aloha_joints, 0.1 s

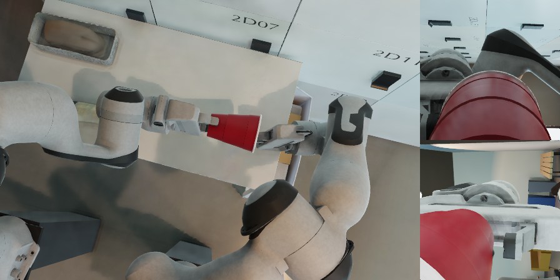R joints -45 44 12 -108 45 64 -20, 422 -332 174, -25 95 16, -2 16 -99, 5. L joints -14 29 -24 -125 -121 113 117, 421 -235 212, 6 -100 4, 1 4 100, 77. Camera 209 -278 1346, 15 4 -99, 25 -97 0
[-0.236, 0.506, -0.412, -2.176, -2.120, 1.973, 2.047, 0.98, -0.791, 0.771, 0.209, -1.877, 0.781, 1.122, -0.346, 0.06]

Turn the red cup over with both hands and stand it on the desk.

[-0.235, 0.499, -0.414, -2.180, -2.121, 1.974, 2.045, 0.98, -0.791, 0.771, 0.209, -1.877, 0.781, 1.124, -0.346, 0.06]
